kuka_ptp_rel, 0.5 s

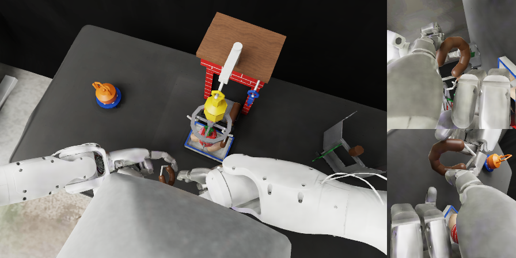R joints 104 -29 -36 111 21 -38 -33, 288 41 153, -28 82 -51, -7 51 86, 27, tips -46 -80 195, -44 -112 195, -22 -77 96, -3 -81 91, 17 -87 82. L joints 38 -64 13 102 -60 0 18, 273 89 148, -34 -91 -23, 85 -19 -50, 56, tips -48 71 198, -49 140 197, -17 82 97, 2 84 90, 22 86 82. Camera 197 -12 875, 30 9 -95, 28 -96 0

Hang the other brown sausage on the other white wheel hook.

R: PTP_REL {A1 3.97, A2 -4.26, A3 -3.60, A4 1.71, A5 -2.40, A6 4.95, A7 2.49}
R: GRIP(30.0)
L: PTP_REL {A1 2.99, A2 -1.23, A3 1.16, A4 -0.82, A5 -3.01, A6 1.53, A7 -0.27}
L: GRIP(12.9)
